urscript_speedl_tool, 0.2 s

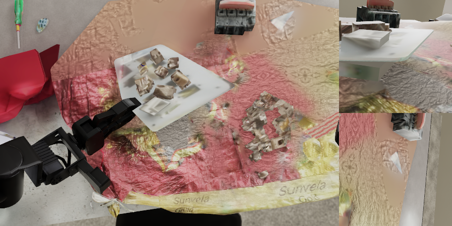R 371 674 167, -13 59 80, 99 0 16, 103. L -109 815 222, 73 31 61, -12 94 -33, 15. Camera 846, -2 97 24, 100 2 0

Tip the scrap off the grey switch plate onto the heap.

speedl(in_tool([0.000, 0.000, 0.000, 0.00, 0.00, 0.00]), a=5) # right
rq_move(0) # right
speedl(in_tool([-0.002, 0.000, 0.001, 0.00, 0.00, 0.00]), a=5) # left
rq_move(255) # left
